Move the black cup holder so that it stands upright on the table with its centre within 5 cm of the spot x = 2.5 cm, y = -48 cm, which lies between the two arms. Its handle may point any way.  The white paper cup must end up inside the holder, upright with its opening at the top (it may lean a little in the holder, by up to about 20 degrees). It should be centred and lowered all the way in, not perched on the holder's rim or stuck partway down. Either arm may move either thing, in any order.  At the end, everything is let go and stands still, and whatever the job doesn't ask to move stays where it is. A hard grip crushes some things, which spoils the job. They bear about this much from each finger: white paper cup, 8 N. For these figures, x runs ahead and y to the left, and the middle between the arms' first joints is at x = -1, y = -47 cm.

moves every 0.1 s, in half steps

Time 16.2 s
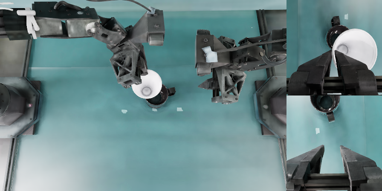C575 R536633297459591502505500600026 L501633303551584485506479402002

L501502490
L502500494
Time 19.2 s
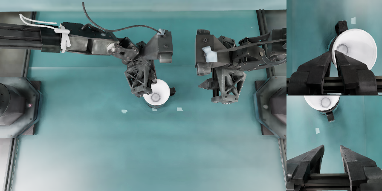C575 R535633297459591502505500600026 L508651303554583486505481402002

hold
hold
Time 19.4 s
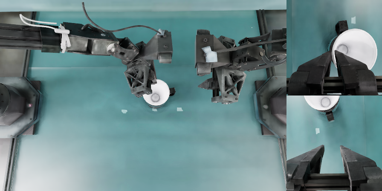C575 R535633297459591502505500600026 L508651303553583486505481402002

hold
L498498499501500498524
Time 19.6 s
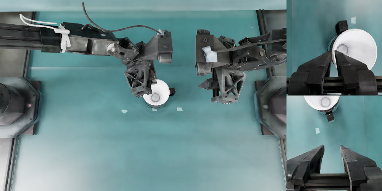C575 R535633297459591502505500600026 L508651303554583486505481402002

L500498500501500498524
L501494503501500498515
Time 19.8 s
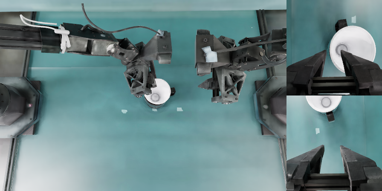C575 R535633297459591502505500600026 L507651303554583486505481402024

L502496501
L502496501
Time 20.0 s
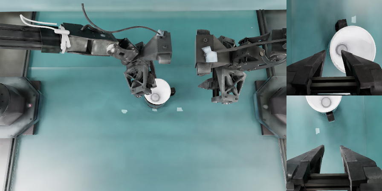C575 R535633297459591502505500600026 L507651303554583486504481402025

L500494500
L500494500
L487476502
L475454507
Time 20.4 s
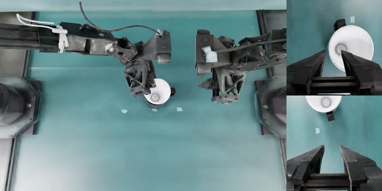C575 R535633297459591502505500600026 L506649302554583486503481402025

L453432509
L436424510
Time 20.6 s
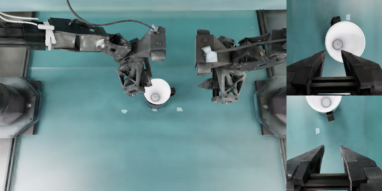C575 R535633297459591502505500600026 L502643302554583485502481402025

L423426506
L415432497
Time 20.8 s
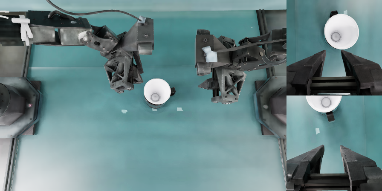C575 R535633297459591502505500600026 L496635301555582485502481402025

L421446490
L432458490
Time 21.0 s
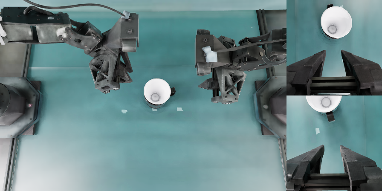C575 R535633297459591502505500600026 L489629300555582485502481402025

L458482495
L480500502499496504500
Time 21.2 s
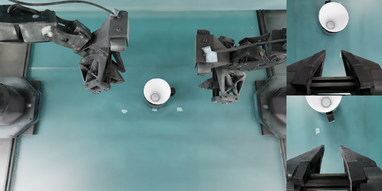C575 R535633297459591502505500600026 L486627299555582486502481402025

L494510506499496504500
L498512508
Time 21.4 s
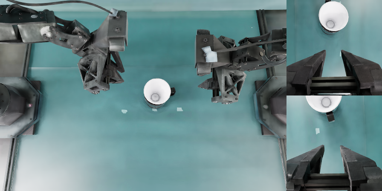C575 R535633297459591502505500600026 L485627299555582486502481402025

L498512508
L498512508
L500510506
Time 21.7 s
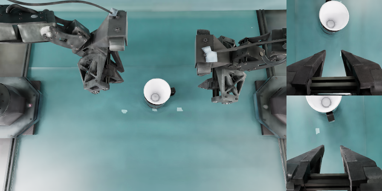C575 R535633297459591502505500600026 L485627299555582486503481402025

L500510506
L501508504
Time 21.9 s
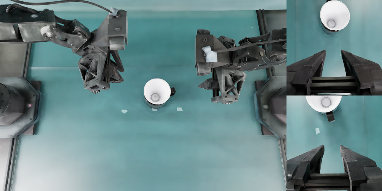C575 R535633297459591502505500600026 L485627299555583486504481402025

L500508500
L500506500
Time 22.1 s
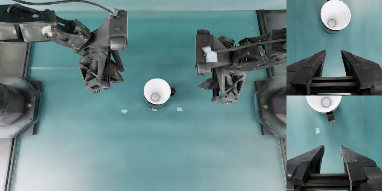C575 R535633297459591502505500600026 L485628300554583486504481402025

hold
hold
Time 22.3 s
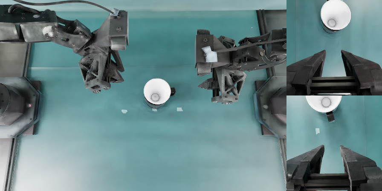C575 R535633297459591502505500600026 L485628300554583486504481402025

hold
hold
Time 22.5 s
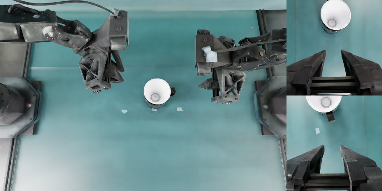C575 R535633297459591502505500600026 L485628300554583486504481402025

hold
hold
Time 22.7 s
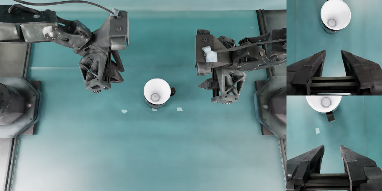C575 R535633297459591502505500600026 L485628300554583486504481402025

hold
hold
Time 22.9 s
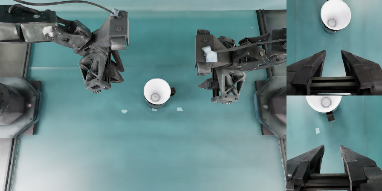C575 R535633297459591502505500600026 L485628300554583486504481402025

hold
hold
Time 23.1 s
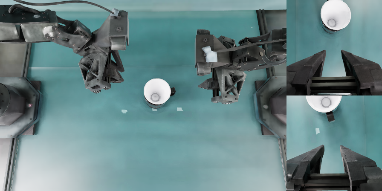C575 R535633297459591502505500600026 L485628300554583486504481402025

hold
hold
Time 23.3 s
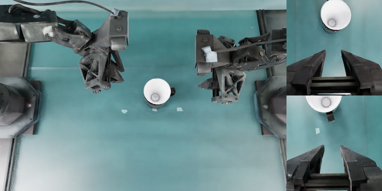C575 R535633297459591502505500600026 L485628300554583486504481402025

done
